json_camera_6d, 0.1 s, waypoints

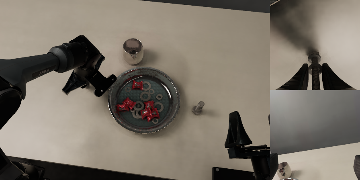R 261 62 514, -7 -92 38, 95 6 31, 100. L -167 -28 785, -20 28 94, -64 69 -35, 18. Camera 741, 0 -42 -91
{"right": {"position": [0.261, 0.062, 0.514], "rotation": [0.310, -0.384, -0.870, 0.948, 0.056, 0.313], "gripper": 0.100}, "left": {"position": [-0.167, -0.028, 0.785], "rotation": [0.741, 0.670, -0.042, -0.640, 0.686, -0.346], "gripper": 0.018}}

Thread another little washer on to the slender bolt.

{"right": {"position": [0.261, 0.062, 0.514], "rotation": [0.309, -0.384, -0.870, 0.949, 0.056, 0.312], "gripper": 0.100}, "left": {"position": [-0.165, -0.027, 0.788], "rotation": [0.742, 0.670, -0.040, -0.641, 0.689, -0.339], "gripper": 0.026}}
